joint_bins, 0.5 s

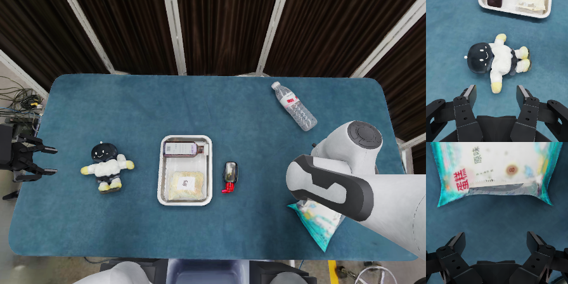R joints 12 -3 -21 -161 -3 158 82, 372 -300 89, 0 0 -100, -73 68 0, 85. L joints 29 2 19 -139 -32 119 98, 342 492 160, 15 -51 -85, -96 -28 0, 56. Camera 161 0 868, 36 1 -93, 6 -100 1

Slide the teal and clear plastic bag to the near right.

125 109 130 130 118 107 136 255 128 128 128 128 128 128 128 167
